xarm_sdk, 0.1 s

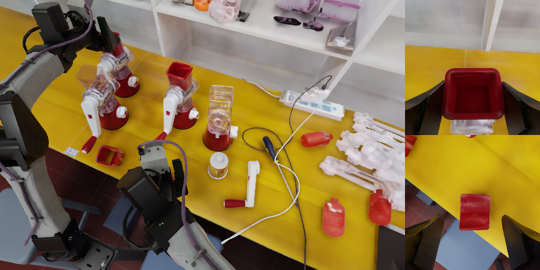R 249 160 103, 62 47 -62, 60 -80 1, 80. L 593 537 236, 97 4 -24, 5 -100 2, 71. Camera 113 -26 701, 46 20 -86, 40 -92 0
right.set_servo_cartesian([248.7, 159.8, 103.2, 179.5, -51.4, 37.6])
right.set_gripper_position(786)
left.set_servo_cartesian([593.1, 536.8, 236.4, 174.2, -75.9, 8.3])
left.set_gripper_position(692)

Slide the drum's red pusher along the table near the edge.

right.set_servo_cartesian([255.1, 162.1, 55.8, 179.8, -51.4, 37.0])
right.set_gripper_position(783)
left.set_servo_cartesian([585.5, 533.0, 293.5, 173.7, -76.2, 9.0])
left.set_gripper_position(648)
